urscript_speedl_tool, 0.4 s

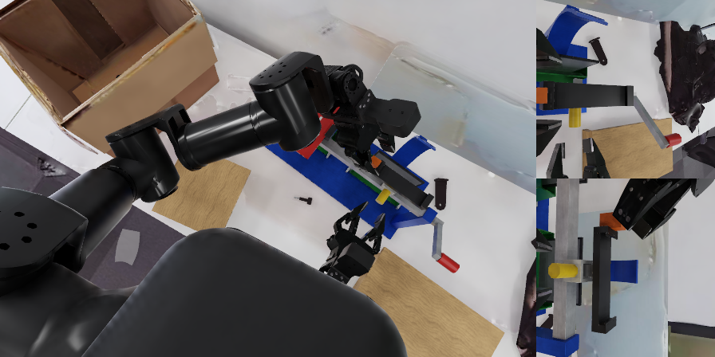R 222 740 72, 58 26 77, 80 -1 -60, 35. L 224 667 174, 57 70 -43, -60 1 -80, 52. Camera 966, 0 98 20, 100 0 0

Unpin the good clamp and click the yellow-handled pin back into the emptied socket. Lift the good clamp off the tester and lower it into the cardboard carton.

speedl(in_tool([-0.003, 0.002, 0.002, -0.01, 0.00, 0.01]), a=5) # right
rq_move(170) # right
speedl(in_tool([0.006, 0.000, 0.008, -0.01, 0.01, 0.00]), a=5) # left
rq_move(130) # left
